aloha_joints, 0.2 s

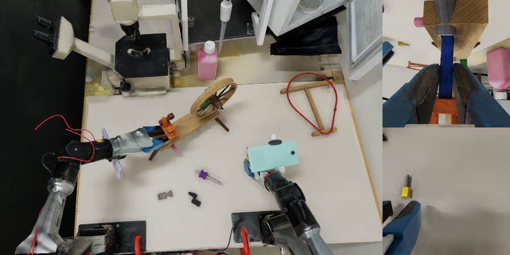R joints 13 46 -20 -8 35 150, 218 -252 39, 57 4 -82, 8 -100 1, 30. L joints 0 77 -48 -53 54 47, 310 52 157, 31 -71 -64, 90 43 -5, 15. Camera 46 -24 984, 32 -1 -95, -7 -100 -1
[0.004, 1.346, -0.839, -0.926, 0.934, 0.815, 0.11, 0.231, 0.808, -0.341, -0.134, 0.609, 2.626, 0.22]

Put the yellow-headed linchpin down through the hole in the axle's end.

[0.004, 1.346, -0.839, -0.926, 0.934, 0.815, 0.00, 0.234, 0.785, -0.330, -0.125, 0.592, 2.629, 0.22]
